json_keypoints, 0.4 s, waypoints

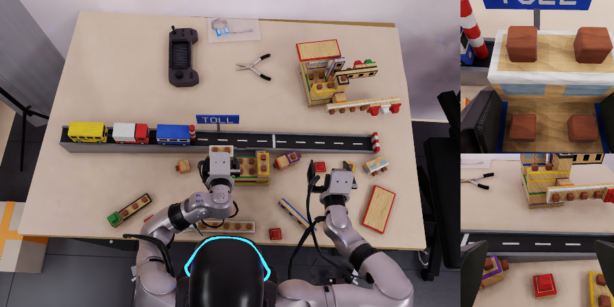R 341 -246 144, 96 2 -26, 2 -100 0, 81. L 352 36 113, 85 6 -52, 6 -100 0, 63. Camera 49 -6 985, 34 2 -94, 6 -100 0
{"right": {"points": [225.2, -248.4, 175.6, 340.0, -195.9, 143.8, 341.9, -296.7, 144.2]}, "left": {"points": [249.4, 29.0, 175.0, 354.5, -5.9, 112.8, 349.4, 77.2, 113.2]}}

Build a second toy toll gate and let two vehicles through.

{"right": {"points": [225.3, -248.4, 175.8, 340.1, -195.5, 144.0, 342.0, -297.2, 144.4]}, "left": {"points": [248.8, 26.4, 175.2, 352.9, 11.0, 113.8, 350.7, 53.4, 114.1]}}
